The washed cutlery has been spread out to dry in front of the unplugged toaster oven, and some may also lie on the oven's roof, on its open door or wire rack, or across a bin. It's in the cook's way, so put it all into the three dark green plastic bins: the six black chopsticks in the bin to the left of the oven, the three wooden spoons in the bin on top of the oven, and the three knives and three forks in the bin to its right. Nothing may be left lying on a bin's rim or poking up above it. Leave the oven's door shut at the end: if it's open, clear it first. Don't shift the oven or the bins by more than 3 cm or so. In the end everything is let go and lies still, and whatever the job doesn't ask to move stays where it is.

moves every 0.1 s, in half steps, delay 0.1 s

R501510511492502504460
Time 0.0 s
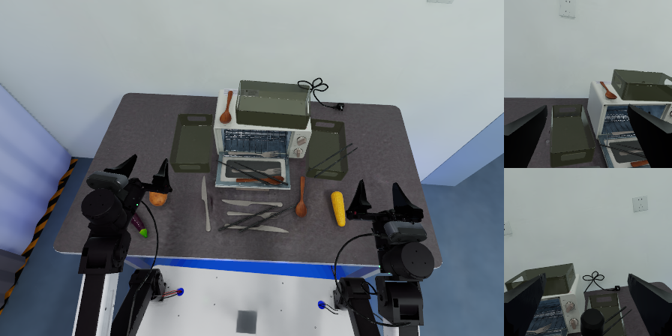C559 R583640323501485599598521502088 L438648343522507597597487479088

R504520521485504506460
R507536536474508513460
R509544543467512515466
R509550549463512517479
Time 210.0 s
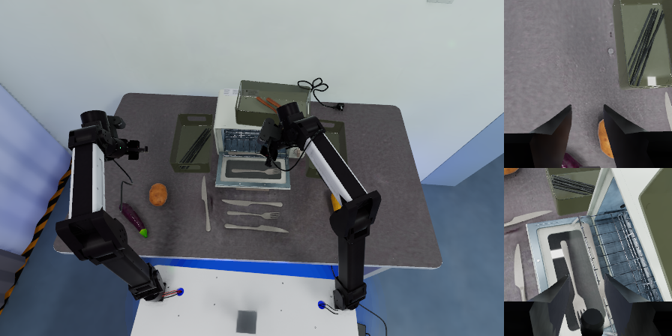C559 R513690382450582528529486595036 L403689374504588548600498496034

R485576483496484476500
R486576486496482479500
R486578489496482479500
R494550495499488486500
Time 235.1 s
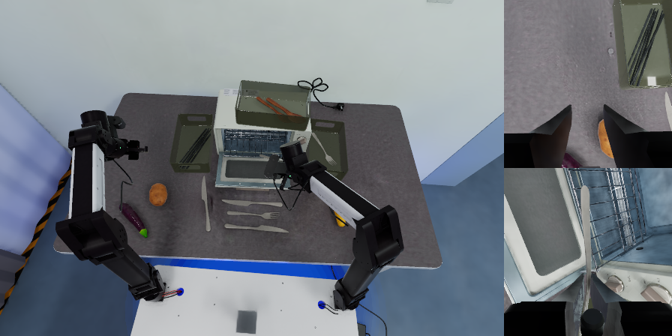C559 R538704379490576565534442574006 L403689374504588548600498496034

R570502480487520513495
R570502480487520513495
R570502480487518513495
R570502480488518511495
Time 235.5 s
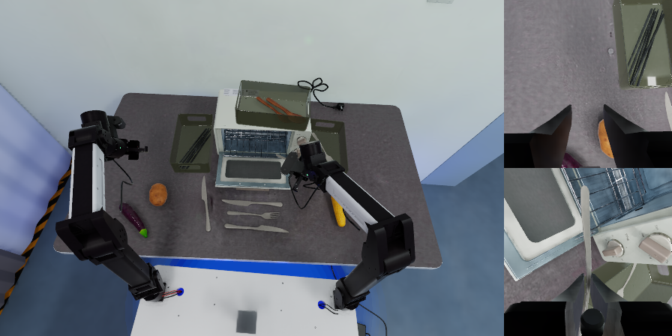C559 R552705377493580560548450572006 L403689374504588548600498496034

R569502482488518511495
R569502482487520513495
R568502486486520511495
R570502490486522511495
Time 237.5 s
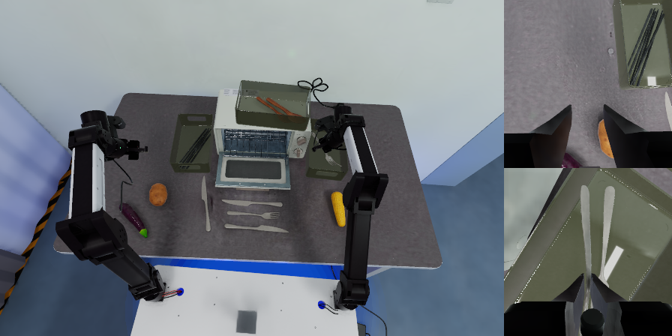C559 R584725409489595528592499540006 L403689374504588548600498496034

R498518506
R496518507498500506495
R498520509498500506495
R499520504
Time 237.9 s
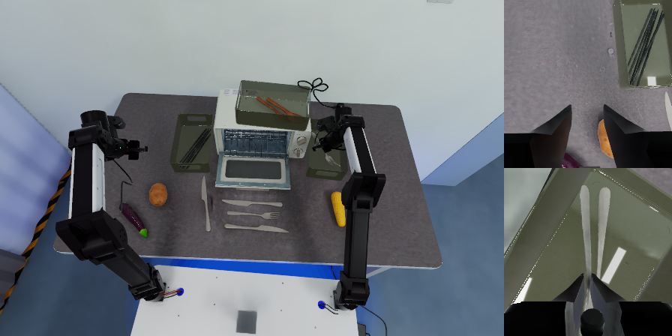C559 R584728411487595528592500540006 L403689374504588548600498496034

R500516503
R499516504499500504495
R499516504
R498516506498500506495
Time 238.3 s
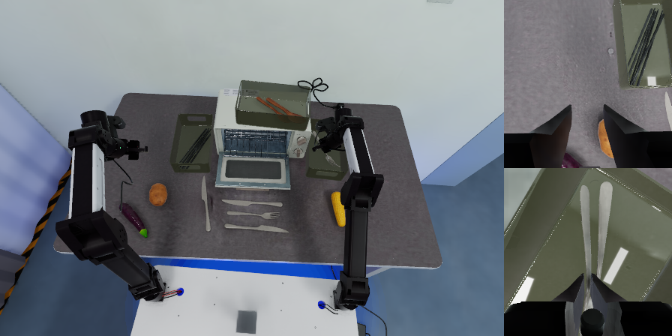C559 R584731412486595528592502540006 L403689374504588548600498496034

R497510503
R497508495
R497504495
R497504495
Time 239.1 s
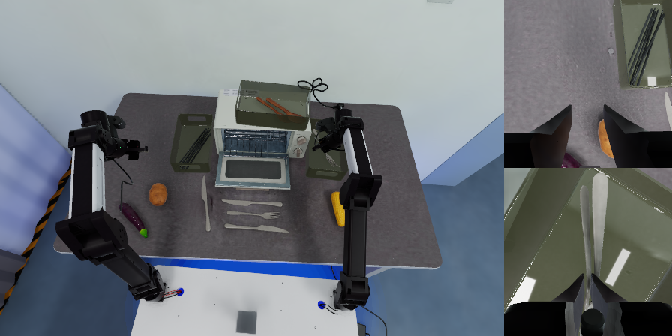C559 R584732413485595528592503539006 L403689374504588548600498496034

R497502495
R497504495
R498504496
R498502496
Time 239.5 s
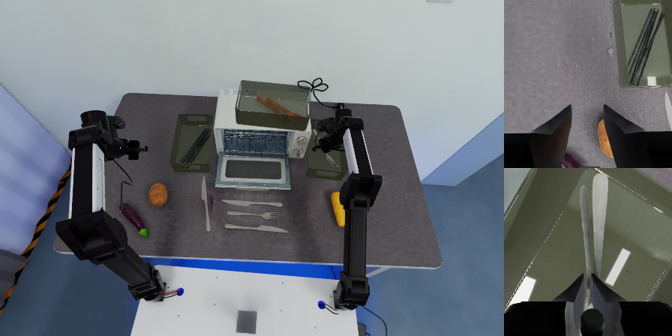C559 R584732413485595528592503539006 L403689374504588548600498496034

R498502496
R498504496
R498502496
R497504495497500500525
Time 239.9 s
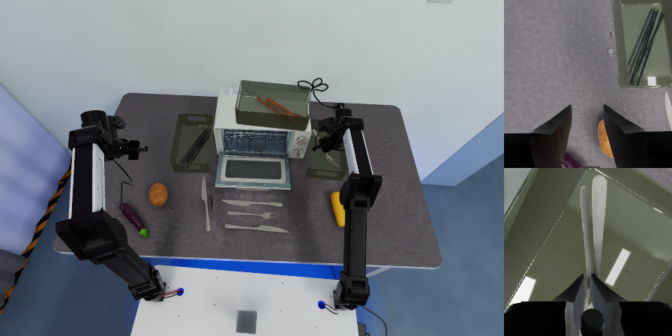C559 R584732413485595528592503539006 L403689374504588548600498496034

R497504495497500500525
R498504496497500500518
R498502496
R498504496
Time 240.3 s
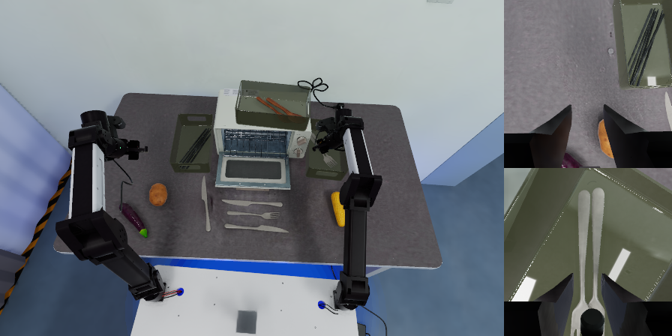C559 R584732413485595528592503539029 L403689374504588548600498496034

R497506495
R498504496
R493490489499496502500
R491476482499494502500
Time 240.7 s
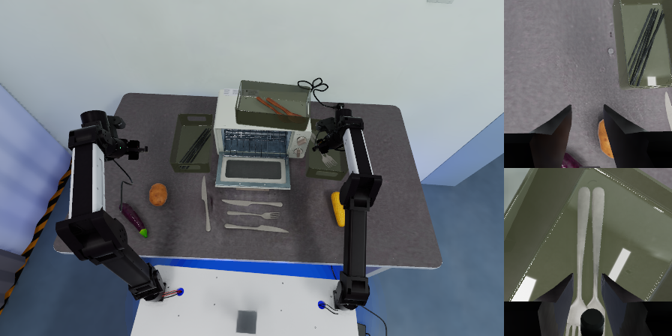C559 R584732412485595527592504539029 L403689374504588548600498496034

R480456468500486503500
R471444456502480504500
R464444450502476504500
R464450450505474504500
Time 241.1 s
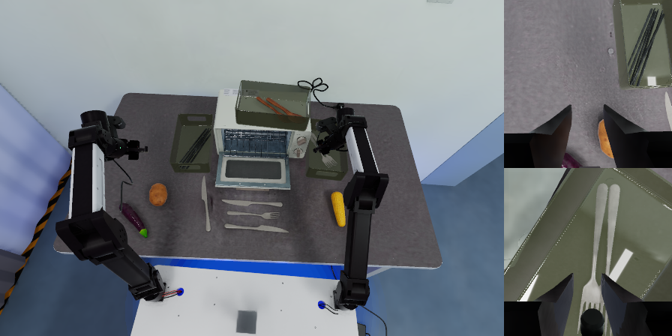C559 R581724406481595526589505546029 L403689374504588548600498496034

R462458446502474504500
R461460447502474504500
R456464446503474503500
R452470442503474503500
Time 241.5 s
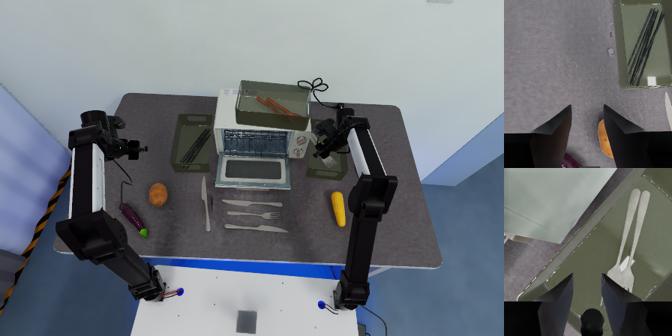C559 R575716397476594524581506558029 L403689374504588548600498496034

R447476444502474501500
R445482447502474501500
R442490448502474501500
R441494446502474501500
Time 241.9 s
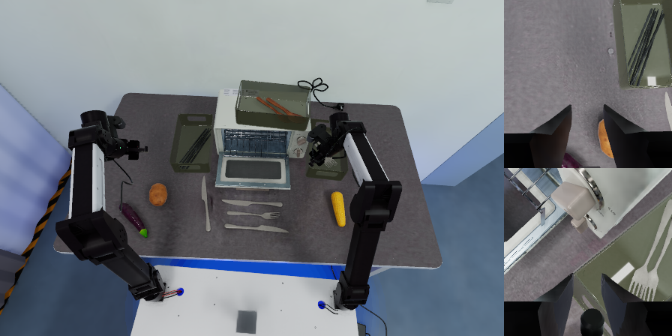C559 R564712386472594521570505571029 L403689374504588548600498496034

R439498448502476501500
R440502451502476501500
R440504451502476501500
R440506451500476500500
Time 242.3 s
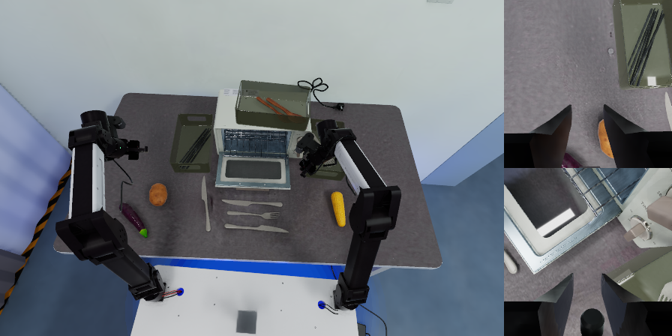C559 R553713377470594517559504580029 L403689374504588548600498496034

R440506451500478500500
R440506451501478498500
R442508450503478500500
R444508452501478498500
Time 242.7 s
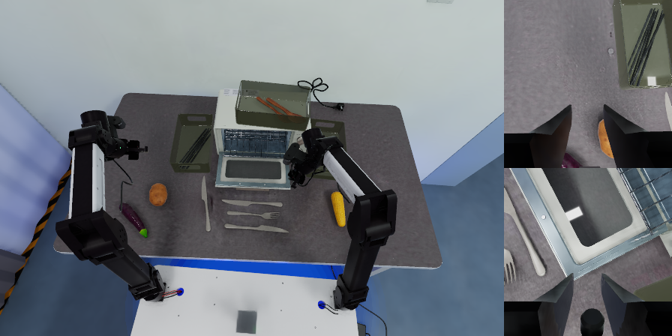C559 R541714368468594513548504588029 L403689374504588548600498496034

R444510452501478498500
R444510452501478498500
R444510452503478497500
R445510453503480497500
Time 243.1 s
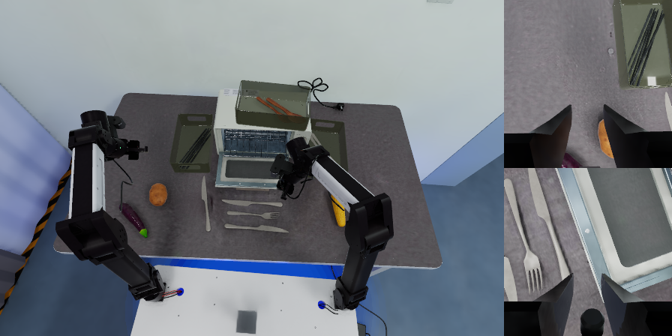C559 R530716359467594510536503593029 L403689374504588548600498496034

R445510453501480498500
R445510453501480498500
R445512453501478498500
R444512452503478497500
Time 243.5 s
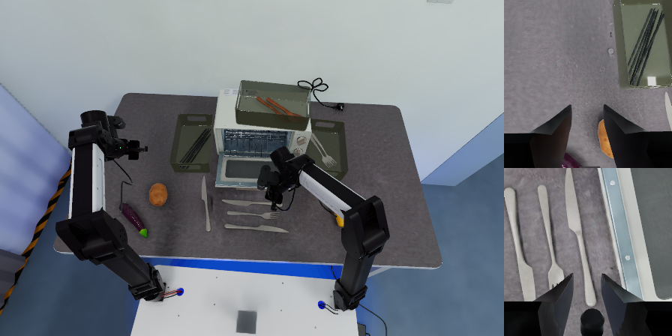C559 R520718352467594506524502597029 L403689374504588548600498496034

R447514451501480496500
R447516451500480497500
R462530464500484497500
R476538475500490497500
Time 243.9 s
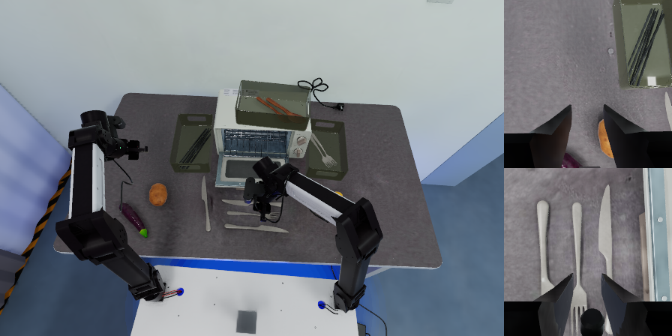C559 R509721343467594503511500599029 L403689374504588548600498496034

R492544488
R497542495
R501536498
R501524498
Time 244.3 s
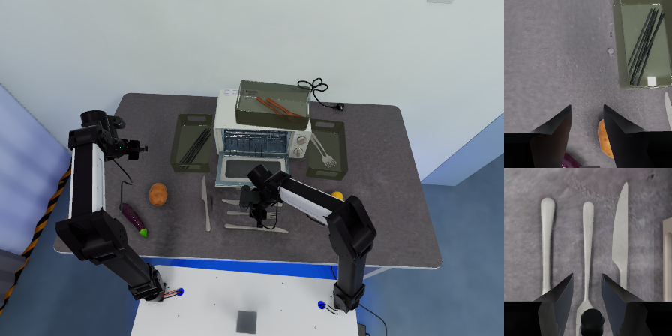C559 R507730341468595502508500600029 L403689374504588548600498496034

R501520498
R503520497
R504520495
R503518497
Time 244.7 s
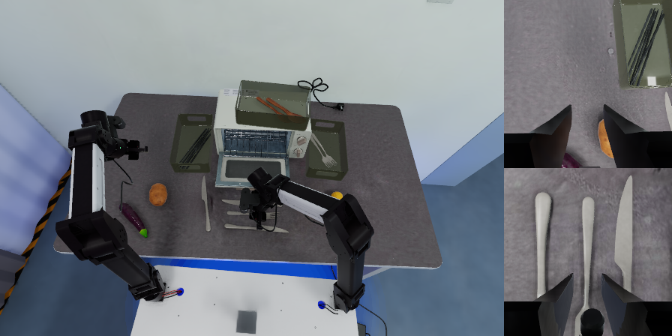C559 R507733341468595502508500600029 L403689374504588548600498496034

R503516497
R503518497
R504514498
R504508498
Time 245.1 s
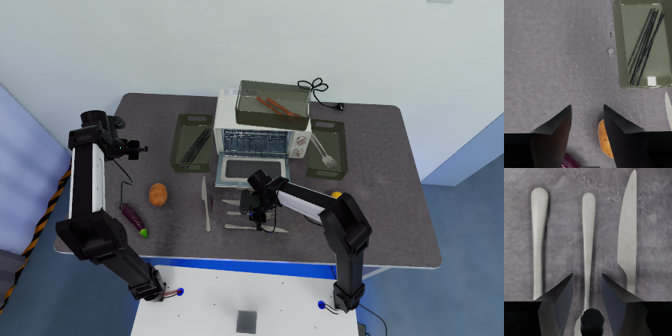C559 R507735341468595503508500600029 L403689374504588548600498496034

R504506495
R504506495
R505506497
R505504497
R504506495
R504506495
R505506497
R505506497
R504506495
R504506495
R504506495
R504504495
R505506497498498499471
R505504497498498499471
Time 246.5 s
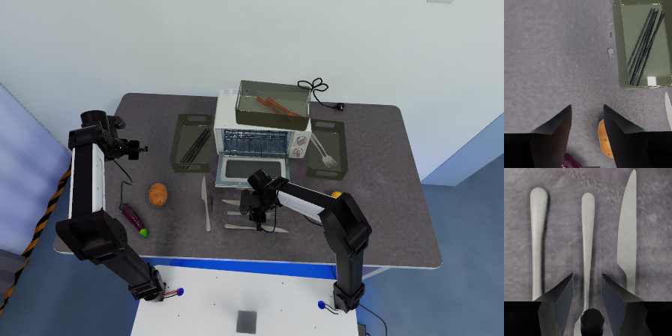C559 R506735341467594503508500600023 L403689374504588548600498496034

R505504497500500497483
R505506497500500497494
R507506498500500497494
R507504498500500497494
R507488498
R507474498
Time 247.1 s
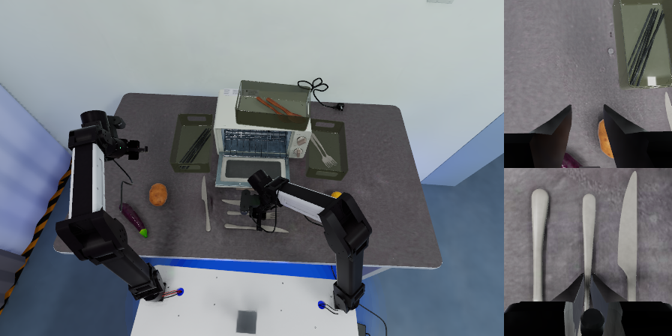C559 R506735341467594502508500600007 L403689374504588548600498496034

R505436497
R501406498
R503430497
R505474491
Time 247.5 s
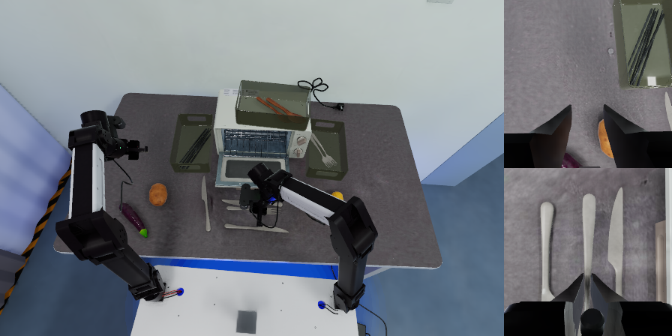C559 R506722342467594504508499600007 L403689374504588548600498496034

R506500489
R502500494
R501500496
R501500496
R501498496
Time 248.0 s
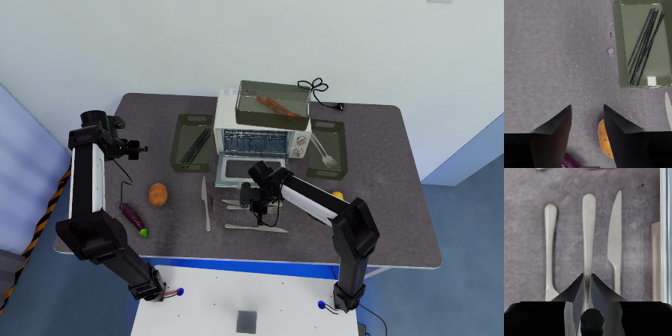C559 R507723341468595503508500600007 L403689374504588548600498496034

R501496496
R501498496
R501498496
R501496496
R501496496
R501498496
R513488503498502499494
R525480510498506499494
R546474520500514500494
R559472525502520501494
